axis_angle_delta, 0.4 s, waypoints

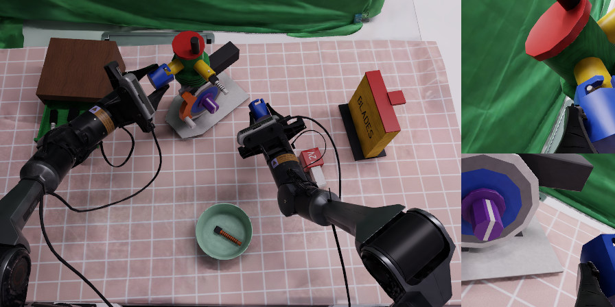R 420 -73 118, 92 27 -28, 35 -88 33, 35. L 444 137 212, 76 -61 -24, -57 -42 -71, 35. Camera 10 -3 912, 37 -1 -93, 1 -100 1

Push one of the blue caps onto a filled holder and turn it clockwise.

right position: -3.3 1.8 5.7; rotation: -0.75 -0.37 0.55 21.2; gripper: 0.0
left position: 0.1 0.0 0.0; rotation: -0.13 0.04 -0.99 1.9; gripper: 0.0
